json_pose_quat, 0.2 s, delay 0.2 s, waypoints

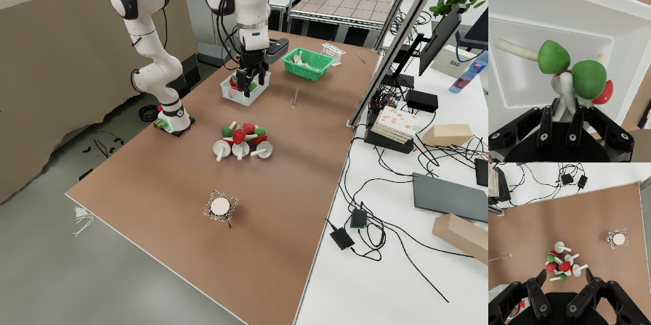R 566 -574 456, 5 2 -100, -15 -99 -3, 88. L 152 9 79, -18 -23 -96, 3 -97 23, 42. Camera 851 -1144 874, -31 51 -80, 87 48 -2
{"right": {"position": [0.566, -0.574, 0.456], "rotation": [0.011, -0.997, 0.075, -0.025], "gripper": 0.088}, "left": {"position": [0.152, 0.009, 0.079], "rotation": [0.117, 0.989, 0.006, -0.090], "gripper": 0.042}}

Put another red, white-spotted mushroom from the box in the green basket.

{"left": {"position": [0.153, 0.004, 0.080], "rotation": [0.124, 0.989, 0.006, -0.082], "gripper": 0.000}}
